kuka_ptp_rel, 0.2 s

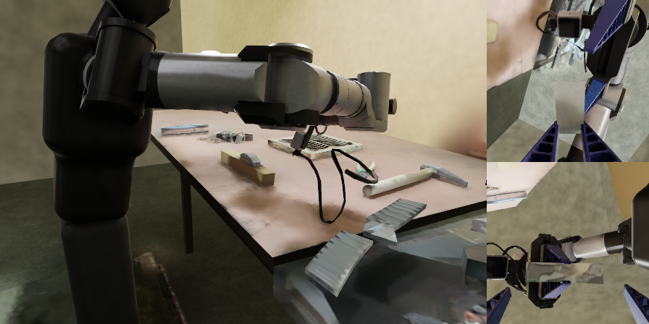R joints 99 -158 -105 -59 -178 96 0, 361 -88 198, -39 90 -18, -91 -36 19, 103. L joints 99 145 109 -106 171 42 65, 344 -30 202, -4 -96 -26, 35 -26 90, 22. Camera -108 -840 328, 47 83 -30, 87 -49 0

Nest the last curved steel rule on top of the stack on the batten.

R: PTP_REL {A1 -0.18, A2 -0.49, A3 0.02, A4 2.37, A5 0.05, A6 1.90, A7 0.00}
R: GRIP(103.4)
L: PTP_REL {A1 -3.49, A2 -4.94, A3 -3.83, A4 -4.63, A5 -2.15, A6 -3.17, A7 -8.68}
L: GRIP(0.0)
